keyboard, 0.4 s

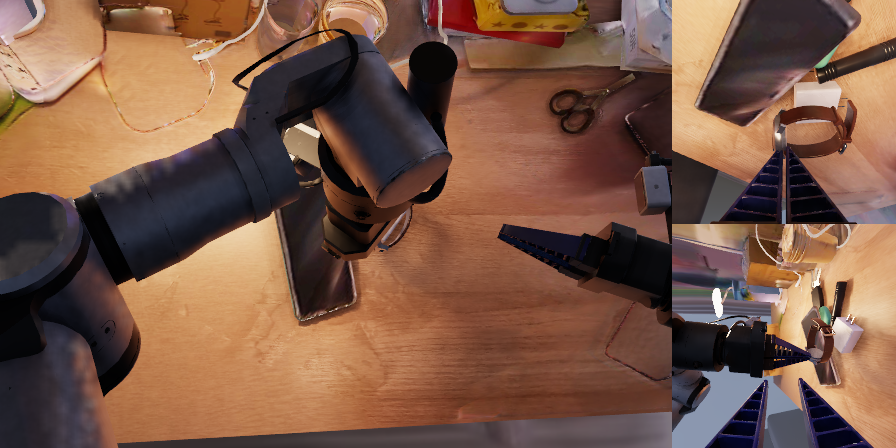R 314 695 144, -87 28 39, 31 95 2, 32. L 195 782 156, 21 97 -9, 61 -6 79, 5. Camera 871, 19 96 20, 98 -19 0

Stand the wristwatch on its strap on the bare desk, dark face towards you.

R> a14 r10 s9 k15 q3 j11 L> a12 r59 s19 k1 q4 l31 x5
